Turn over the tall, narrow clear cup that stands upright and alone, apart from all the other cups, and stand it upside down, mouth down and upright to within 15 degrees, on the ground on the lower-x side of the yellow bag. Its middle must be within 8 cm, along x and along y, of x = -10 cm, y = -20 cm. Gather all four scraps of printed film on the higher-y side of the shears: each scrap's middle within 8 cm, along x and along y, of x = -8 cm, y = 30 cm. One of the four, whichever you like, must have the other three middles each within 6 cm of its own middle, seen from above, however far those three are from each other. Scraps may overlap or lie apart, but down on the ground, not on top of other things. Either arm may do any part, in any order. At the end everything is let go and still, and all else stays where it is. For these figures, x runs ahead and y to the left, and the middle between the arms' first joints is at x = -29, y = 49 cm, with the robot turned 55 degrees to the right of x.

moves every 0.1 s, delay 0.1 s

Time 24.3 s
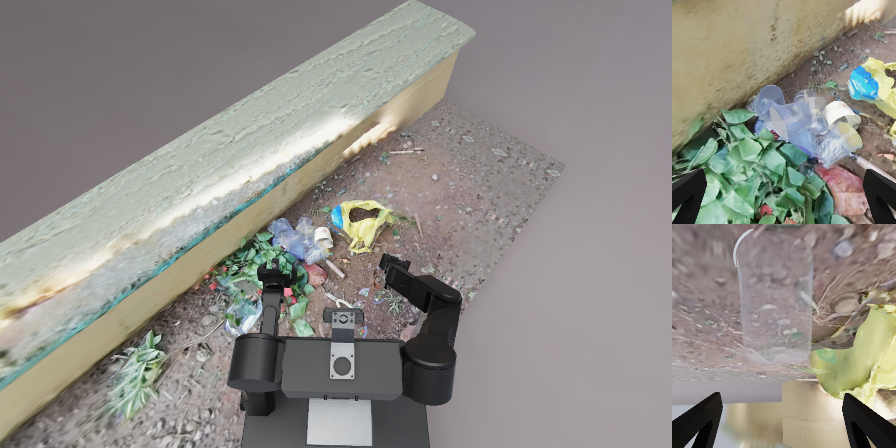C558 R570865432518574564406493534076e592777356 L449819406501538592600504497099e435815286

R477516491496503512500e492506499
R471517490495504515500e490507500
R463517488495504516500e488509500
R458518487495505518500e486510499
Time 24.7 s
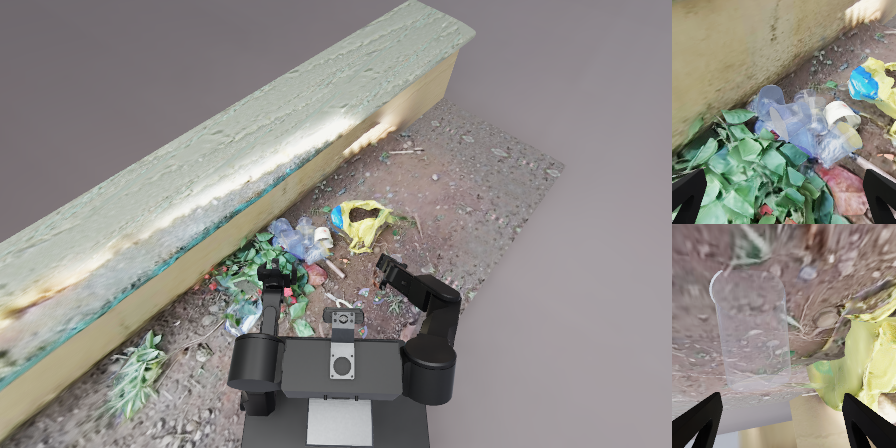C558 R563868430507580560412477541076e591778356 L449819406501538592600504497099e435815286

R456519485494506520500e486512498
R456519484494507521500e486513497
R456516485495509522500e485513497
R455513487495510523500e485512497
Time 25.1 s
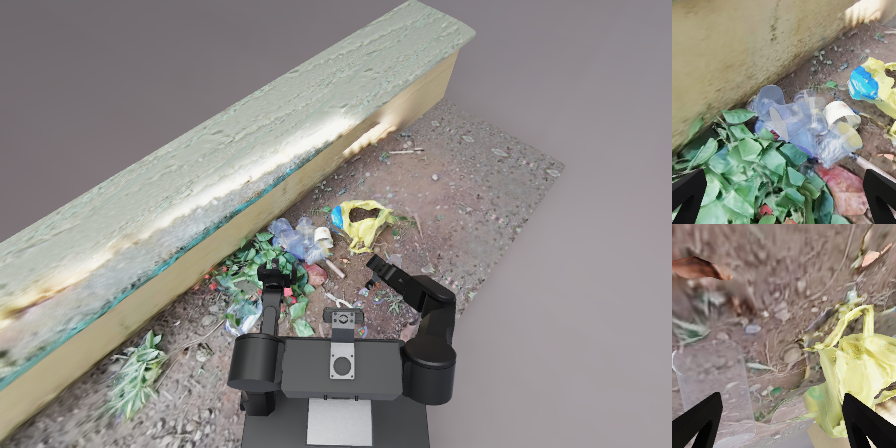C558 R548872428488582555429454554076e588780356 L449819406501538592600504497099e435815286

R454510489495511524500e484513497
R454508492495512524500e483513496
R456505494495514524500e482514496
R459503496495516525500e482513495
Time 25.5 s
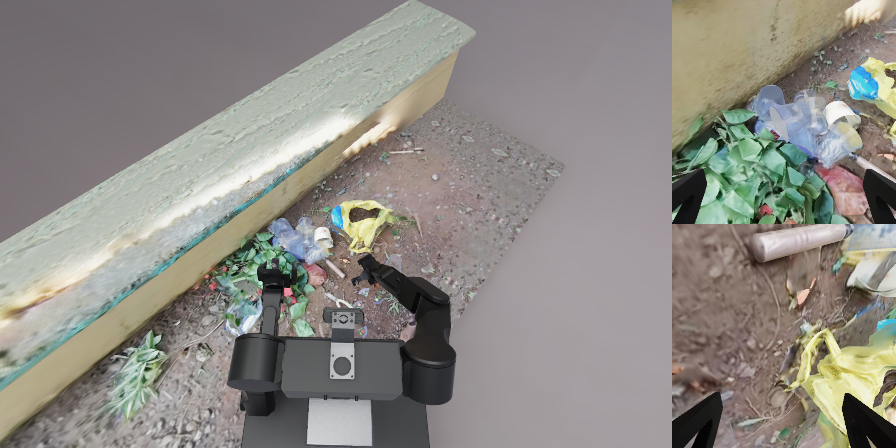C558 R533871428470577556462436567076e584783356 L449819406501538592600504497099e435815286

R464501498496518525500e483513495
R470502500496519524500e483513495
R474503501496520523500e482513494
R479503502495522522500e482513494
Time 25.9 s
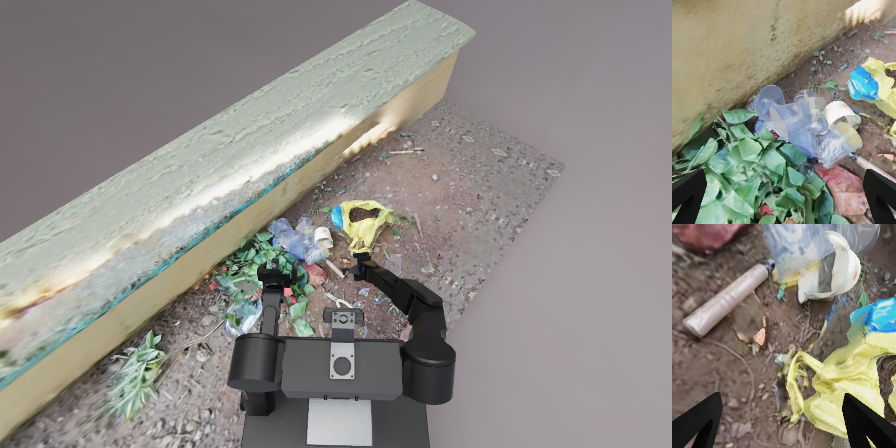C558 R523867433461565565509433573076e579786355 L449819406501538592600504497099e435815286

R483504501495523522500e482513494
R490506501495524521500e482512493
R495511499494524519500e482512493
R499514497493525518500e482512493
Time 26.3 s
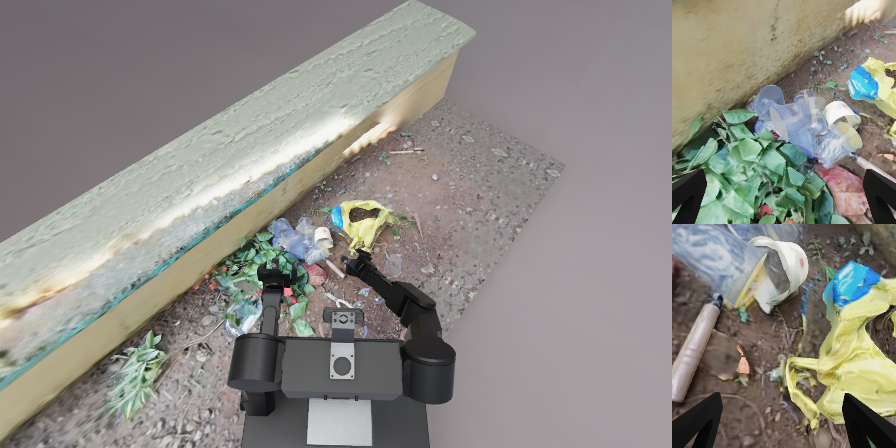C558 R523866438468557576556447564076e574789354 L449819406501538592600504497099e435815286

R501518494492525516500e482512492
R504521490491525515500e482511492
R506524486490526515500e482511492
R507526482490524512500e483510492
